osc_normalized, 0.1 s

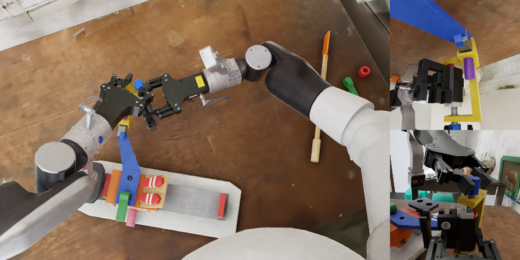R 477 -40 139, 9 100 3, 99 -9 6, 46. L 487 -27 227, 53 -68 -51, 80 60 3, 30. Camera 154 5 979, 25 -12 -96, -44 -90 0

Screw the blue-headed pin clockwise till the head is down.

[0.000, 0.000, 0.000, 0.000, 0.000, 0.000, 0.98, -0.005, -0.004, 0.000, 0.001, 0.001, 0.016, 0.15]
